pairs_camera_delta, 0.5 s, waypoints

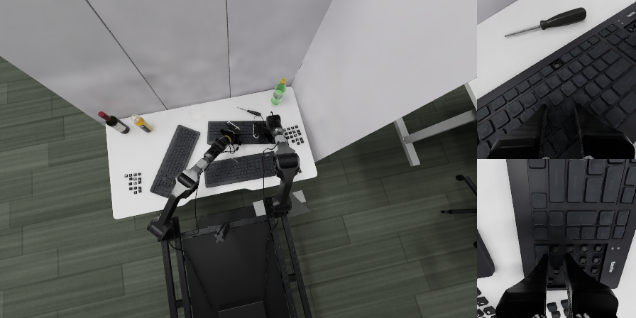R 171 -143 1241, 0 21 98, -1 -98 21, 16. L -13 -155 1264, 38 -38 84, 82 56 -12, 31. Camera 1230, 0 -21 -98

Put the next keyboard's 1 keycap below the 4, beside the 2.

R: position x=+44 y=+8 z=-8 rotation rx=+0.0 ry=-0.4 rz=-4.4 grip=-4 | L: position x=-1 y=-4 z=-19 rotation rx=+0.5 ry=+0.4 rz=-0.1 grip=+1
